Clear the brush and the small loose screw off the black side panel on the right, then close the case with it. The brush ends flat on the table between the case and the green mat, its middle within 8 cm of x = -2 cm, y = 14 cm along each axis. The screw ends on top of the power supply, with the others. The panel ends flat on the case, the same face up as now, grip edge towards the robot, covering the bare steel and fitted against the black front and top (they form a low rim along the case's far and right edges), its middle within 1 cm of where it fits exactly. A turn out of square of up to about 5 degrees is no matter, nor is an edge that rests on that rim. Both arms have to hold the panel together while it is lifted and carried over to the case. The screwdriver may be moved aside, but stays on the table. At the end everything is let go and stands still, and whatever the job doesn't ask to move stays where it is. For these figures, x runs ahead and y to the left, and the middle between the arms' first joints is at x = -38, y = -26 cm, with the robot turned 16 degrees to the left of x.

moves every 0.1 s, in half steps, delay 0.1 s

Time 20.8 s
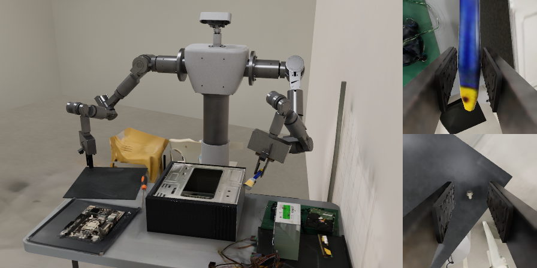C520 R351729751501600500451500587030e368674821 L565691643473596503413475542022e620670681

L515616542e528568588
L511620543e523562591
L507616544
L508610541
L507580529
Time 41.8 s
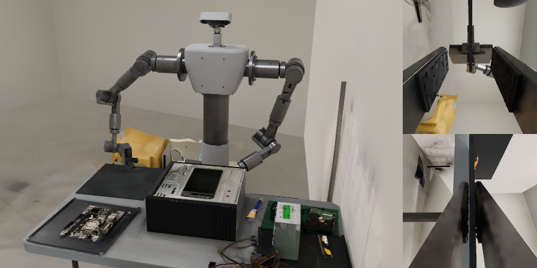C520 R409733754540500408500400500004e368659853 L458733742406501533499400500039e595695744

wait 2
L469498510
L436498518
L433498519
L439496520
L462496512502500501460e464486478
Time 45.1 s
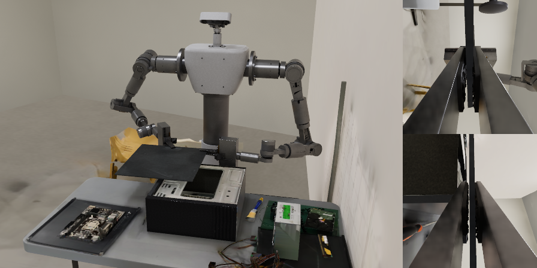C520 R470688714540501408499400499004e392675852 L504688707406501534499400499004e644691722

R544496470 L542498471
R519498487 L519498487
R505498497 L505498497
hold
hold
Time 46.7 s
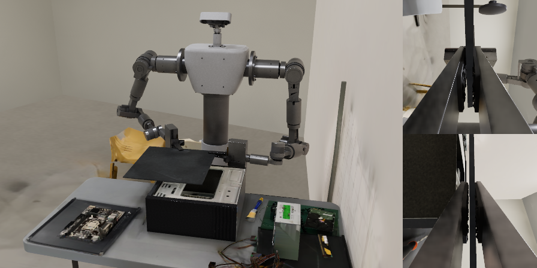C520 R478688708540501408499400499004e403682847 L512688702406501534499400499004e633696737

R516500496 L514500499
R531500492 L530500495
R565500488 L565500488
R593500483 L593502483
R603500474 L601500477
R603498468 L602502472
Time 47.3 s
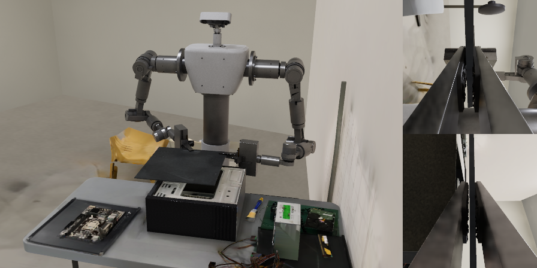C520 R493688705540501408500400499004e416686844 L527688698406501534499400499004e642693736

R587502453 L586506456
R572506441 L570510443
R551510442 L551514442
R540516445 L540518447
R521518470 L519522470
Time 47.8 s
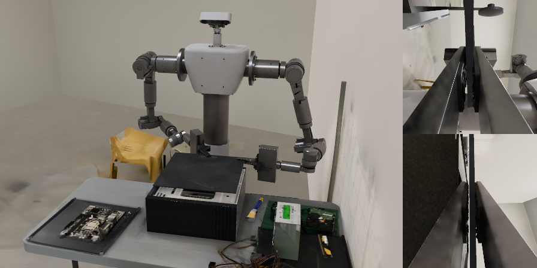C520 R512691692540501408499400499004e436691833 L546691685406501534499400499004e652689730

R508522490 L504524491
R500518498 L500520500
R500512500 L500512500
R500508500502500500517 L500506502500498500525
R500504500501500498517 L500504502502498500525
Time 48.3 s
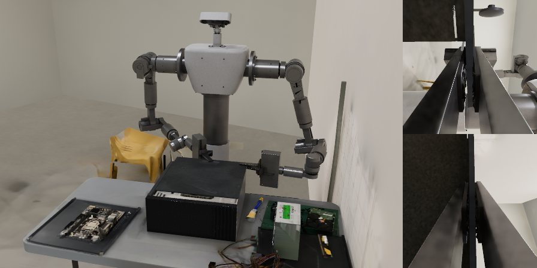C520 R514695690540501408501400500007e437693828 L547695683406500533500400500009e652689727

R500502500501500498509 L500502500501500498513
hold
hold
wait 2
R503500514
R506500525
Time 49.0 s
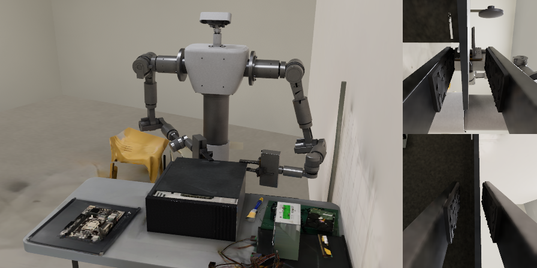C520 R514696690540501408501400499020e437692829 L547695683406500533500400499028e652689728

R508500541
R511500553
R506502532500500500480
R500502502500500500480
R495500472
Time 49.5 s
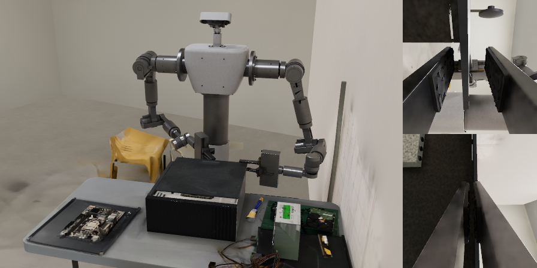C520 R517696699541502409500400498001e438690836 L547695683406500533500400499028e652689728

R491498455
R489498449
R489498449
R490498459
R493498471
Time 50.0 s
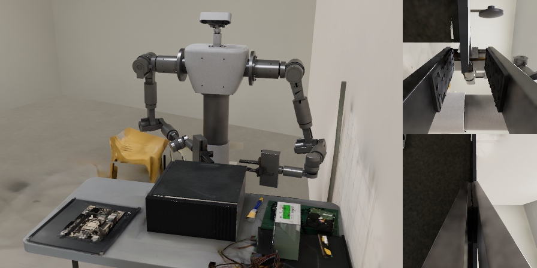C520 R515696689541501409502400499000e437693827 L547695683406500533500400499028e652689728

R498500482
R498500490
R499500494
hold
hold
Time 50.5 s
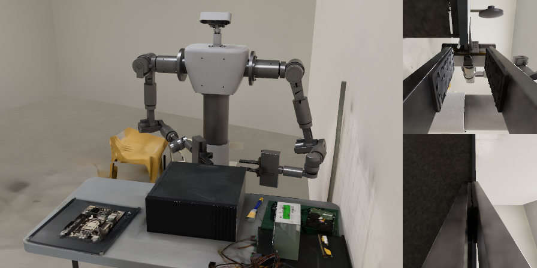C520 R514696685541501409502400500000e437694823 L547695683406500533500400499028e652689728

hold
hold
R495500512500500498540 L500500516500500500512
R493500522500500498540 L500500531500500500512
R486502543502500500526 L499502537
R482500558 L497502536
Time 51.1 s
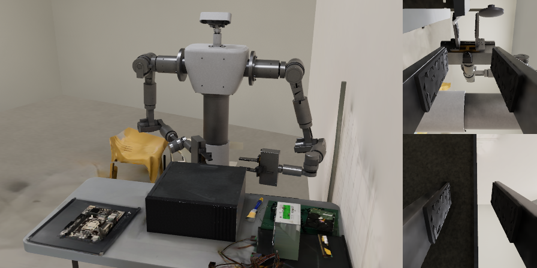C520 R513697686540501409501400500038e436694825 L547694686406500533500400500039e653689730

R486504549 L499502521
R490502533 L501500506
R496502516
R499502504
hold
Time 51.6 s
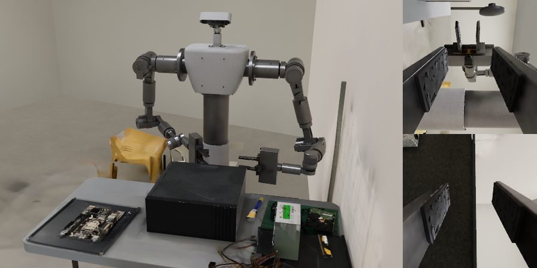C520 R510696696540502408501400498040e432691834 L547695691406500533499400499039e654689735

hold
hold
hold
hold
hold
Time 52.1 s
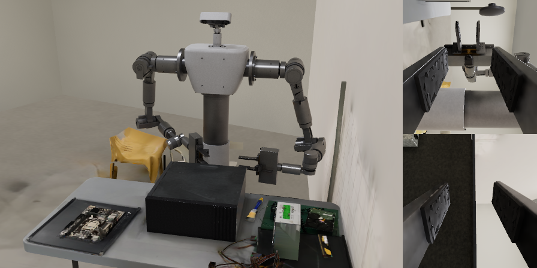C520 R510696696540502408501400499040e432691834 L547695691406500533499400499039e654689735

hold
hold
hold
hold
hold
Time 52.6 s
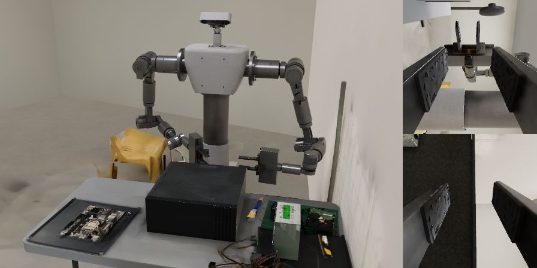C520 R510696696540502408501400499040e432691834 L547695691406500533499400499039e654689735

hold
hold
hold
hold
hold
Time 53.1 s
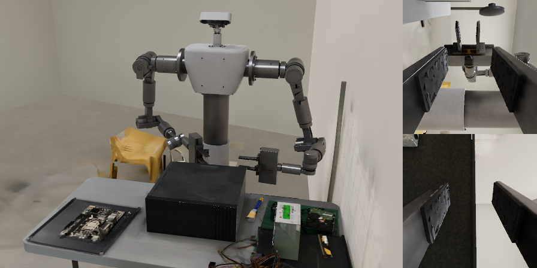C520 R510696696540502408501400499040e432691834 L547695691406500533499400499039e654689735

done
